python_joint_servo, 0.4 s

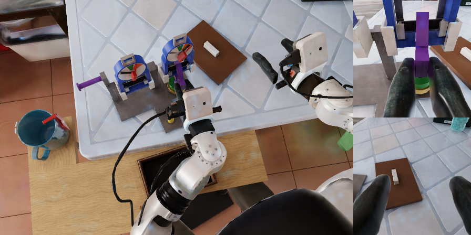R joints 9 -114 42 -38 91 -50 -26, 265 -270 164, 93 -8 -35, -9 -100 -1, 59. L joints -42 8 -55 -9 -39 29 61, 316 -84 119, 94 -26 -23, -28 -96 -4, 12. Camera 141 43 680, 21 -13 -97, -54 -84 0
right.servo_j([0.152, -1.989, 0.730, -0.663, 1.584, -0.881, -0.460])
right.gripper.move(0.059)
left.servo_j([-0.736, 0.135, -0.964, -0.160, -0.673, 0.500, 1.073])
left.gripper.move(0.012)

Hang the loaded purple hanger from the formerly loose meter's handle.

right.gripper.move(0.060)
left.servo_j([-0.736, 0.135, -0.964, -0.160, -0.675, 0.502, 1.073])
left.gripper.move(0.027)
